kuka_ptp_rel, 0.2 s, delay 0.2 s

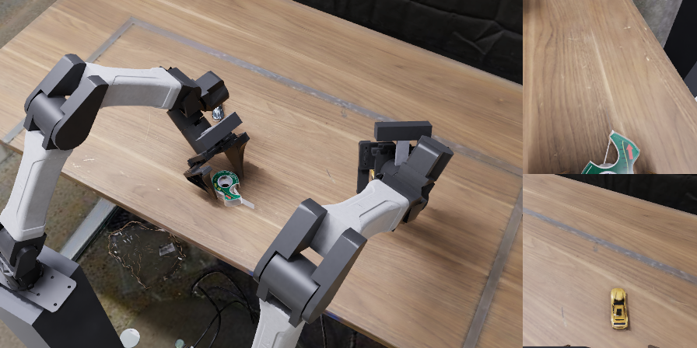R joints -13 103 69 -6 -36 -26, 470 -270 114, 73 44 -52, 51 -86 0, 74. L joints -18 125 87 -48 52 86, 360 20 17, -20 -77 -61, -97 26 -1, 73. Camera -227 -387 1080, 50 27 -82, 48 -88 0

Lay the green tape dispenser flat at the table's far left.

R: PTP_REL {A1 -0.01, A2 0.06, A3 0.18, A4 -0.18, A5 -0.02, A6 -0.02}
R: GRIP(73.7)
L: GRIP(12.6)
